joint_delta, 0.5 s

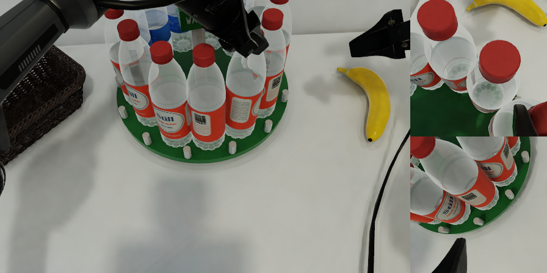R joints -13 84 -69 43 67 -46, 349 -225 251, 43 52 -73, 43 -83 -34, 100. L joints -37 110 -107 -25 60 41, 364 -47 259, 22 -59 -78, -94 -35 1, 31. Camera -8 10 587, 54 3 -84, -1 -100 -4

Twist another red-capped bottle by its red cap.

L538533432389580662489
